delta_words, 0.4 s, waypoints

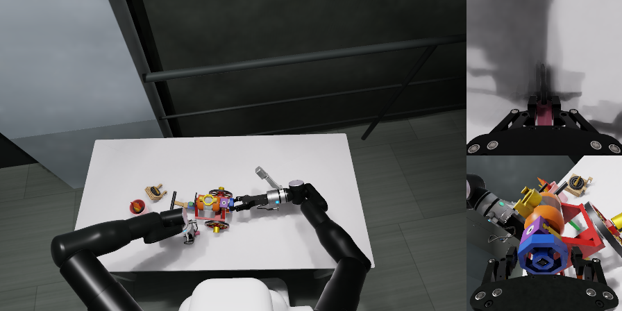R 1 1154 377, -98 16 -12, 3 73 68, 64. L -169 1259 286, 13 99 3, -16 -1 99, 15. Camera 1277, 0 89 46, 100 0 0

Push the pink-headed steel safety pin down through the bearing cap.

R right 28 up 11 away 3 tipaway 0 L up 40 away 1 tipaway 0 close 15
